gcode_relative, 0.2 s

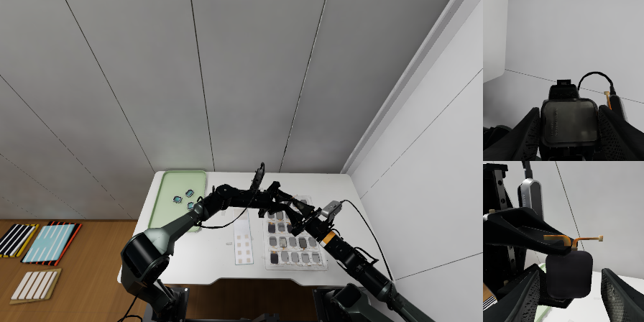R 246 -125 371, 77 64 -2, 60 -73 -31, 48. L 257 -110 375, 7 -96 -25, 21 -24 95, 42. Camera -78 52 977, 65 0 -76, 1 -100 1

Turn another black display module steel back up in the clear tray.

T1 G91 G1 X-9.8 Y-10.2 Z1.1 A-0.2 B-0.1 C-0.3 S48.1
T2 G91 G1 X3.6 Y5.7 Z-1.8 A0.6 B-2.2 C-1.1 S30.7
